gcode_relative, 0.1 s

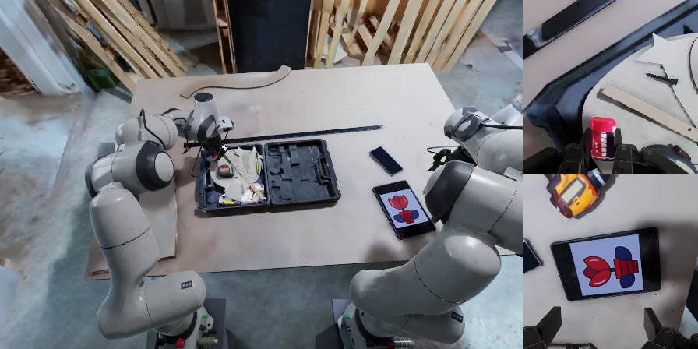R 447 -598 221, -2 21 -98, -100 -9 0, 86. L 679 260 82, 0 1 -100, -40 -92 -1, 26. Camera -127 21 1122, 56 2 -83, 1 -100 -2

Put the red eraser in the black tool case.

T1 G91 G1 X0.0 Y0.0 Z0.0 A0.0 B0.0 C0.0 S85.7
T2 G91 G1 X0.3 Y0.3 Z-3.4 A0.2 B-0.2 C0.0 S0.0
